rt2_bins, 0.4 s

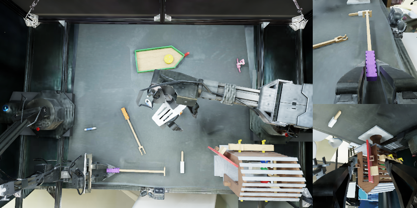R -18 -87 222, -45 -42 -79, 68 -73 0, 52. L -228 197 32, 0 -97 -25, -100 0 0, 16. Camera -6 -1 870, 7 2 -100, 2 -100 -2

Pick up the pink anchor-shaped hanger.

0 128 128 128 128 128 128 40 128 128 120 128 128 128 255
